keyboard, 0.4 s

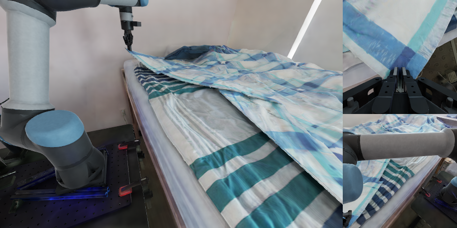R -286 131 984, -6 100 0, -7 -1 -100, 6. Camera 466, 1 57 82, 100 -1 0

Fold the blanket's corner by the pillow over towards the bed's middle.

> a16 f20 w49 i4 e8 j7 x6
